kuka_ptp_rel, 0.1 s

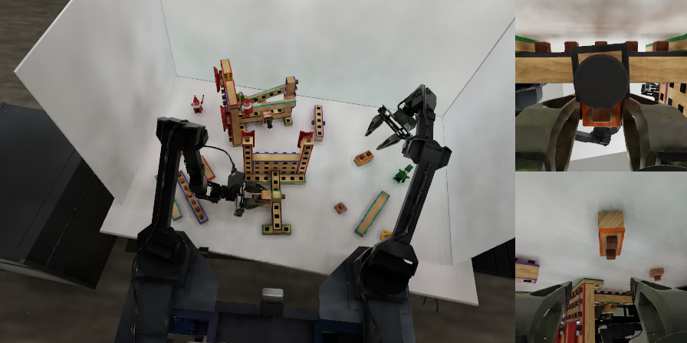R joints -20 64 -54 29 113 45, 481 -347 98, -37 59 -72, -87 -49 4, 61. L joints -13 43 49 -107 78 -178, 245 27 62, 6 -97 -24, 100 6 1, 31. Camera -197 31 996, 50 3 -87, 7 -100 1

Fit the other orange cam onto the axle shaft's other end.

R: PTP_REL {A1 -0.35, A2 0.38, A3 -0.08, A4 -0.28, A5 0.03, A6 -0.55}
R: GRIP(61.3)
L: GRIP(0.0)
